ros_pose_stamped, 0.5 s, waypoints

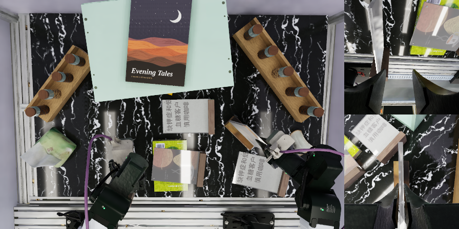R 365 -265 224, 52 57 -63, 71 -70 -5, 7. L 231 123 187, 5 -5 -100, 12 -99 6, 43. Camera 516 4 1006, -10 -1 -100, 1 -100 1
right_pose: {position: {x: 0.3646, y: -0.2650, z: 0.2240}, orientation: {x: -0.838, y: -0.339, z: -0.384, w: 0.188}}
right_gripper: {position: 0.0070}
left_pose: {position: {x: 0.2311, y: 0.1230, z: 0.1871}, orientation: {x: 0.997, y: 0.062, z: 0.025, w: 0.028}}
left_gripper: {position: 0.0427}

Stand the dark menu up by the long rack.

right_pose: {position: {x: 0.3716, y: -0.2690, z: 0.2043}, orientation: {x: -0.838, y: -0.345, z: -0.386, w: 0.173}}
right_gripper: {position: 0.0000}
left_pose: {position: {x: 0.2239, y: 0.1677, z: 0.1657}, orientation: {x: 0.992, y: 0.015, z: -0.127, w: 0.002}}
left_gripper: {position: 0.0419}
